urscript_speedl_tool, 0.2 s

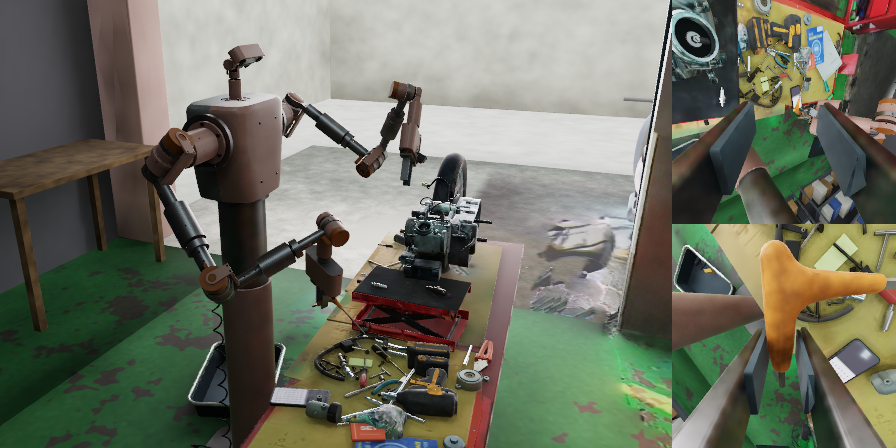R -41 820 1582, -5 96 27, 56 25 -79, 18. L 218 512 1815, -16 82 -55, -26 -57 -78, 41. Camera 1049, 0 34 94, 100 0 0

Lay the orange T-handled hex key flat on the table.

speedl(in_tool([-0.234, 0.029, 0.170, -0.52, -0.37, -0.79]), a=5) # right
rq_move(241) # right
speedl(in_tool([-0.001, 0.009, 0.006, 0.00, 0.00, 0.00]), a=5) # left
rq_move(125) # left
